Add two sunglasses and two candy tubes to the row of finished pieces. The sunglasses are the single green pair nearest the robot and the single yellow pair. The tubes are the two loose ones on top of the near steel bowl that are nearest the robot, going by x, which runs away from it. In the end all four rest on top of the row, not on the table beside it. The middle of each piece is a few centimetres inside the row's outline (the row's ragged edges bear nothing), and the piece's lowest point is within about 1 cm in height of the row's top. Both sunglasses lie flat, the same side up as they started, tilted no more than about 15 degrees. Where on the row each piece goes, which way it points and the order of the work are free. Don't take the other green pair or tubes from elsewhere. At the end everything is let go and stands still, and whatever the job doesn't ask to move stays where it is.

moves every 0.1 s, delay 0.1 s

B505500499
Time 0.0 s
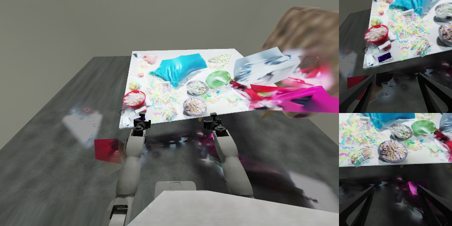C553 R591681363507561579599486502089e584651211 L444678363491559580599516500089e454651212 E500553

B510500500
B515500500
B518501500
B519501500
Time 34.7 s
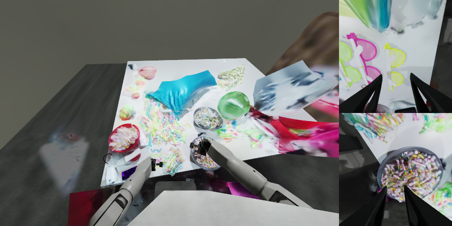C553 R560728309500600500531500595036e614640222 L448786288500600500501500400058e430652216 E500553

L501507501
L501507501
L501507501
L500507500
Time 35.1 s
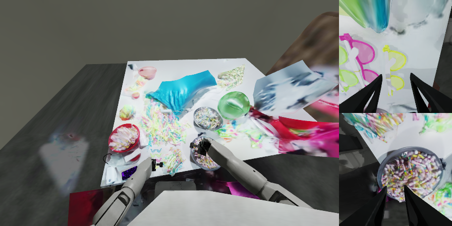C553 R560728309500600500531500595036e614640222 L448788288500600500501500400058e432652218 E500553

L500506500
L500504500
L501502501
hold
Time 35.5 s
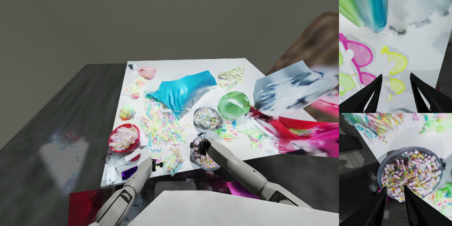C553 R560728309500600500531500595036e614640222 L448790288500600500501500400058e434652220 E500553

hold
hold
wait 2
L500500499500500499460
L500500499500500499460
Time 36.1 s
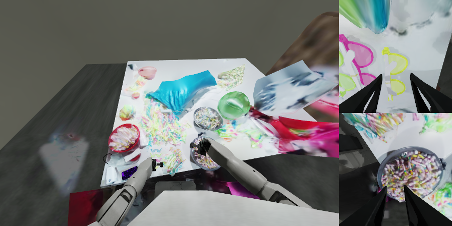C553 R560728309500600500531500595036e614640222 L449790289500600500501500400043e434652220 E500553

L499500499500500500460
L499500500500500500461
L499500500500499500461
L499500500500500500461
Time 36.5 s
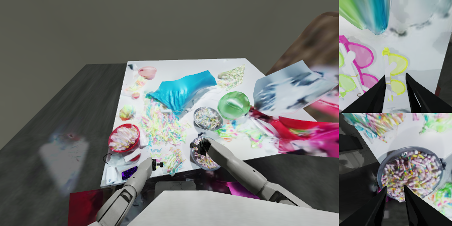C553 R560728309500600500531500595036e614640222 L449790289500600500501500400039e433652219 E500553

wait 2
L500484500
L500468500
L498454498
L491449495
L498449494500496501490
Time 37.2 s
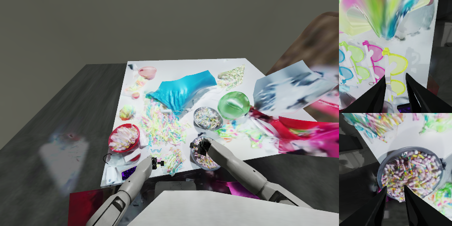C553 R560728309500600500531500595036e614640222 L451774290501600500500500400039e425650211 E500553

L509450497500494501490
L526470497500491500490
L538489497500489499490
L542498496499487499490
